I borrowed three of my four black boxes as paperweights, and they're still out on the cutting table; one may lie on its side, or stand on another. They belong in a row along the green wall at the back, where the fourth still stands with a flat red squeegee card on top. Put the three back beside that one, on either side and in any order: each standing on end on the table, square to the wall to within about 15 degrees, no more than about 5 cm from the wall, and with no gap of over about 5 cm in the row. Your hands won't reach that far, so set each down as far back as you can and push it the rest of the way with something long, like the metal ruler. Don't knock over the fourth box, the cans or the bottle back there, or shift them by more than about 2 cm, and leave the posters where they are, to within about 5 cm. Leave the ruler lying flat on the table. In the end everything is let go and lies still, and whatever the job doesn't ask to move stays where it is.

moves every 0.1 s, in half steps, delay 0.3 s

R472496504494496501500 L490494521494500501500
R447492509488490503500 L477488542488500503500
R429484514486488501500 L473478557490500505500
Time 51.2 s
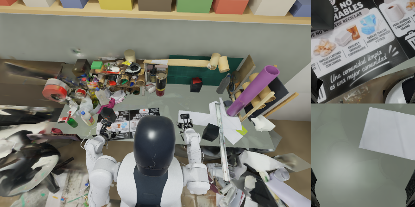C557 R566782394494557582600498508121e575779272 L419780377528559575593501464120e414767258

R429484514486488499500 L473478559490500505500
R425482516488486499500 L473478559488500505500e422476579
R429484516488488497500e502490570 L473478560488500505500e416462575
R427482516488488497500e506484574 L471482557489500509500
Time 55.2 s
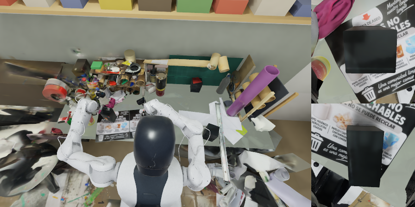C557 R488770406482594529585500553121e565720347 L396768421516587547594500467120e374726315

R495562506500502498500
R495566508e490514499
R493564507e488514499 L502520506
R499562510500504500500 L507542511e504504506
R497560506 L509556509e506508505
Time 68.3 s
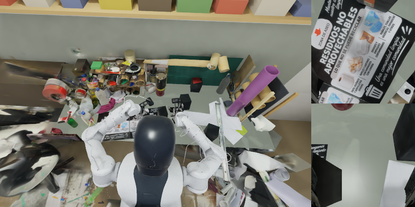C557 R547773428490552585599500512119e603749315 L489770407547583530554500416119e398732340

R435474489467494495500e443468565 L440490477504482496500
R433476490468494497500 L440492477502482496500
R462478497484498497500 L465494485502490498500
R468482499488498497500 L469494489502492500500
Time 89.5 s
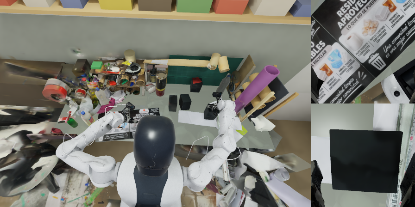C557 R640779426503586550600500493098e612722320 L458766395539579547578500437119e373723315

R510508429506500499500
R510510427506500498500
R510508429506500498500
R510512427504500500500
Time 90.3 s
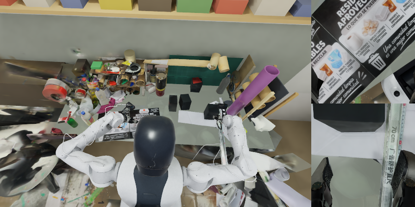C557 R643780399504581559600501493082e628718286 L458766395539579547578500437119e373723315

R510528429504500498500
R508530429504500500500
R508532431504500500500
R510534431504502498500
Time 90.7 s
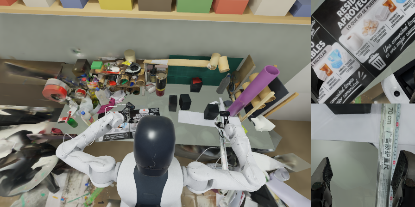C557 R645783386505578562600500492082e629711273 L458766395539579547578500437119e373723315

R508534431e492456475
R506536433502500500500e493460483
R508538433504500500500
R508542431
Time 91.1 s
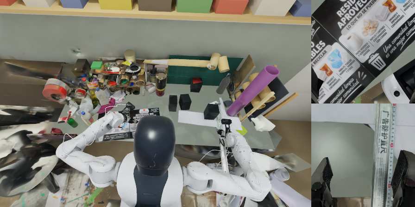C557 R646789373506575566600500491082e628704264 L458766395539579547578500437119e373723315

R508540433502500498500
R507538437504500498500
R507542437502500500500
R505526459
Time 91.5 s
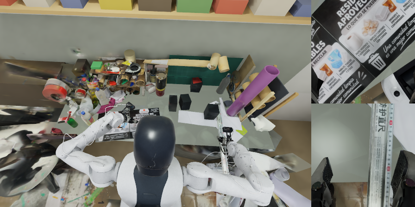C557 R648796361506572569600500491082e626698261 L458766395539579547578500437119e373723315

R507522465500502500500
R507520465504502500500
R507526459502500498500
R504516474
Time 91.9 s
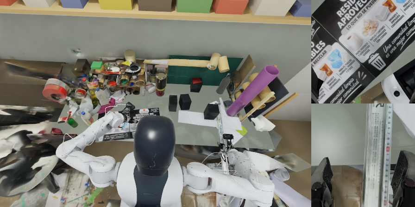C557 R648803351506571570600500491082e626696260 L458766395539579547578500437119e373723315

R502512480
R502510482
R502512482502500500500
R503510484
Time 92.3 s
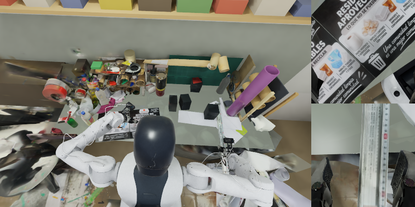C557 R649806345507569572600500491082e626696261 L458766395539579547578500437119e373723315

R501512484
R501510486
R501510488
R501506490
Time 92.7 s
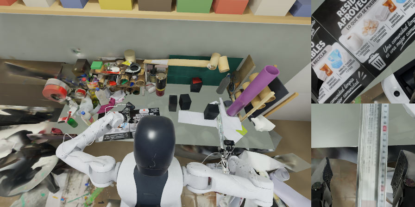C557 R650808342507569572600500491082e626696261 L458766395539579547578500437119e373723315

R501504494
hold
hold
hold
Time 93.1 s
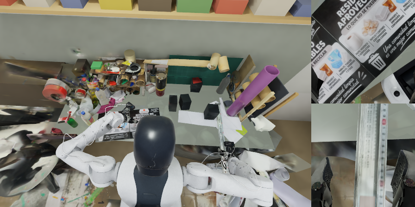C557 R650810340507569572600500491082e626697261 L458766395539579547578500437119e373723315

hold
R510512499
R520526498
R516536499
R506540499
R500542500
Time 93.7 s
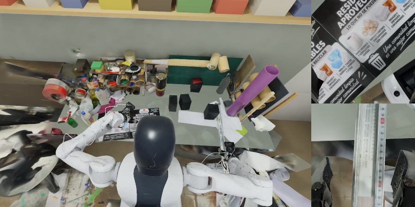C557 R651811340507569573600500491082e626698262 L458766395539579547578500437119e373723315

R500540498
R502524498
R502508498500502500460
R502500500502502500460
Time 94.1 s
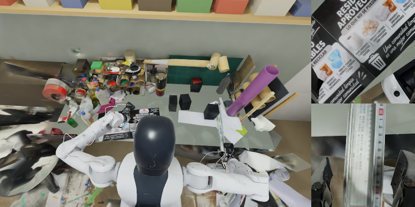C557 R653819340506569573600500491082e628704266 L458766395539579547578500437119e373723315

R500500500502500500460
R500502500500500500460
R500502500500500500460
R500500500500500500460
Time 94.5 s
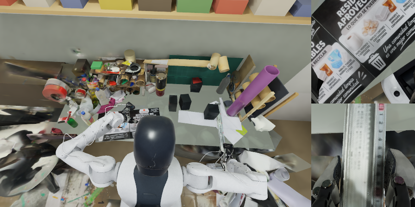C557 R653821340507568573600500491055e628706267 L458766395539579547578500437119e373723315

R500488500498500500490
R500474500
R502462502498500500490
R503456508
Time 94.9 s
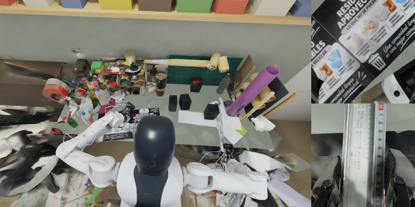C557 R653821339507569572600500491055e628705267 L458766395539579547578500437119e373723315

R503468510
R503482512
R503490510
R503490510
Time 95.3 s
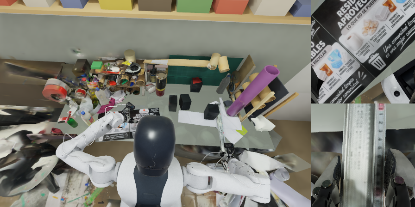C557 R652816338506571570600500491055e627701264 L458766395539579547578500437119e373723315

R503490510
R503490510
R502492506
R502494504
hold
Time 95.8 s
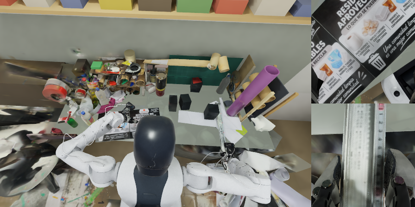C557 R652815339506571571600500491055e627701264 L458766395539579547578500437119e373723315

hold
hold
hold
R500500472498498500490
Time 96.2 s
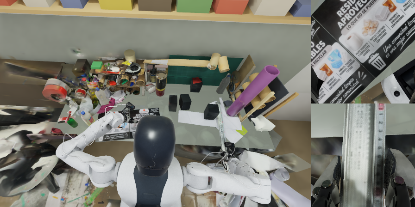C557 R653815339507570571600500491055e627700263 L458766395539579547578500437119e373723315

R499500446
R502506424
R499508418
R497506418498498500490
R499506418
R501506418496498500490
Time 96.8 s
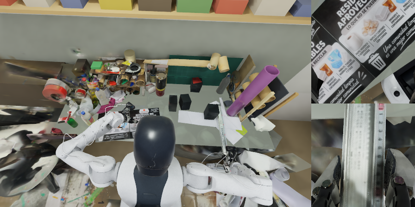C557 R653814330506569572600500492055e626697262 L458766395539579547578500437119e373723315

R501506418
R501506420
R501506420496498498490
R503506417
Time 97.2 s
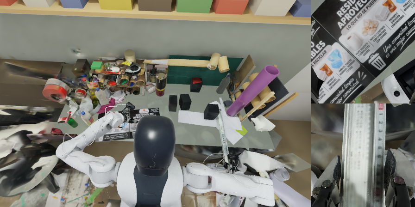C557 R652814315504569572600500494055e626695261 L458766395539579547578500437119e373723315

R501506418
R491506418496498500490
R485506421
R468506430
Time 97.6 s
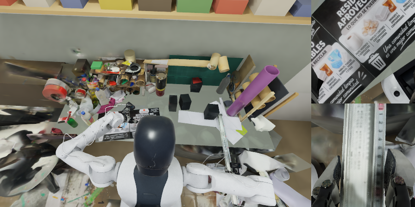C557 R652814301504569572600499495055e625694260 L458766395539579547578500437119e373723315

R451506442496498500490
R433506466e501496510
R430506482e501492510
R425504496
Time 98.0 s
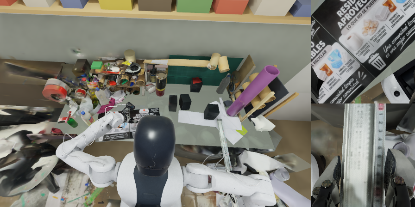C557 R648814288504569572600499496055e626695261 L458766395539579547578500437119e373723315

R426502500
R449500512
R470502525
R493500535
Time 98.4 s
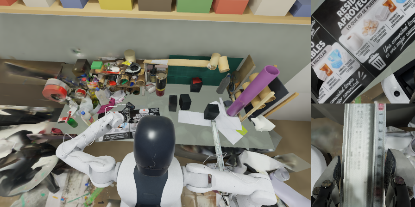C557 R634814286503569572600499497055e626694262 L458766395539579547578500437119e373723315

R499500536
R504500550
R505500564
R506496574
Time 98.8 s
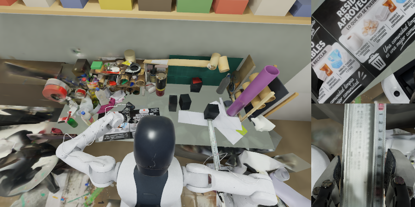C557 R628815291502570571600500497055e625692261 L458766395539579547578500437119e373723315

R506496574
R504498574
R504498574
R504498574
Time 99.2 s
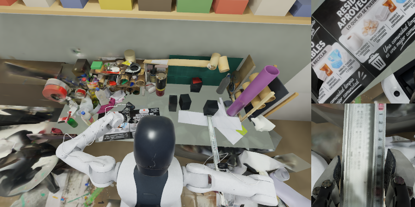C557 R630815303503571571600499497055e624690261 L458766395539579547578500437119e373723315

R502498576
R502500576
R502500576
R504498576
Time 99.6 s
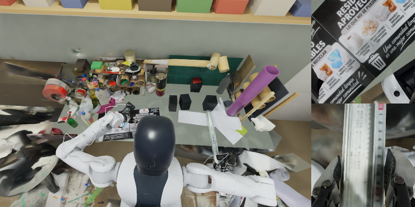C557 R631815318503571571600499496055e625691260 L458766395539579547578500437119e373723315

R506498576
R506498576
R506500576
R504500576
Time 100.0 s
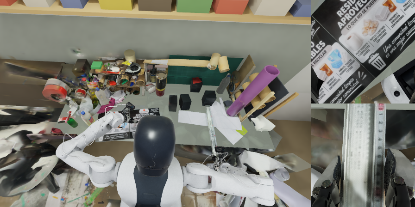C557 R632815333503571571600500497055e626695262 L458766395539579547578500437119e373723315

R504498576
R506498576
R506498576
R504498548
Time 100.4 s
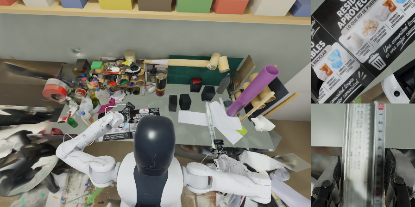C557 R633815347503571571600500497055e627700264 L458766395539579547578500437119e373723315

R502498542
R504502542
R502498546
R503498530
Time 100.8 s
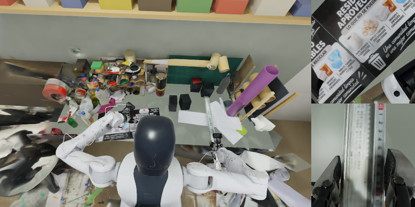C557 R634815359503570571600499497055e628706268 L458766395539579547578500437119e373723315

R502498524
R502500524
R500500524
R500500520
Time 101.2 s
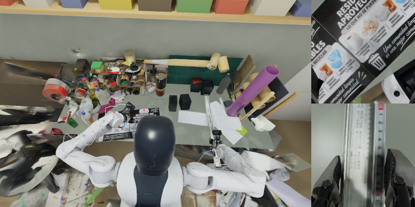C557 R635815366503570571600499497055e629709270 L458766395539579547578500437119e373723315

R500500518
R500500518
R500500518
R499500516
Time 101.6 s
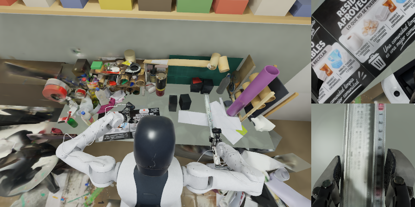C557 R635815369503570571600499497055e629711272 L458766395539579547578500437119e373723315

R499500510
R498500504
R500500502
hold
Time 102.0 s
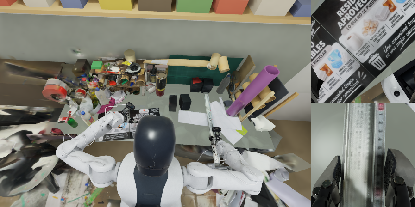C557 R635815372503570571600499497055e629712273 L458766395539579547578500437119e373723315

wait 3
R482500481
R466500459
R457506437
R458510431
R458506433
R458506433
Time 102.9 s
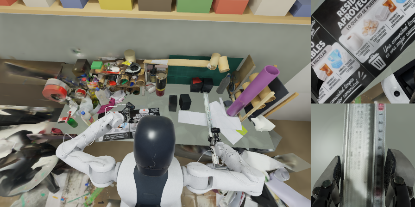C557 R631813369503569572600499497055e629710271 L458766395539579547578500437119e373723315

R456508433
R456508431
R456506431
R458506433
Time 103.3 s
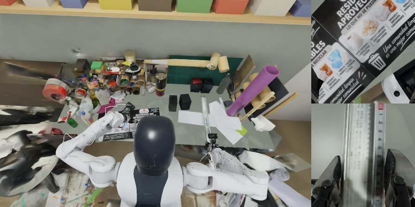C557 R623814357503569572600499496055e628704267 L458766395539579547578500437119e373723315

R456506433
R456506433
R456506431
R456506431
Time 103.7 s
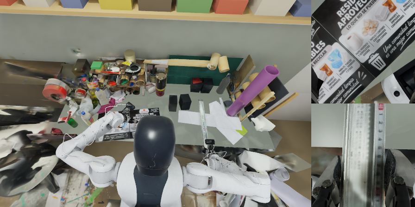C557 R614814345503569572600499497055e627700264 L458766395539579547578500437119e373723315

R456506431
R456506431
R456506431
R456504431e503500514
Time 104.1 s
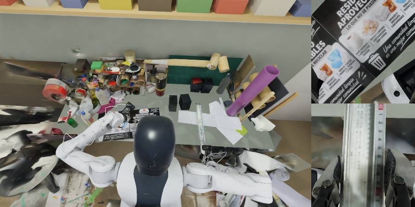C557 R606814333503569572600499497055e627698263 L458766395539579547578500437119e373723315

R450504436e504508518
R446508436
R439506445
R434504453
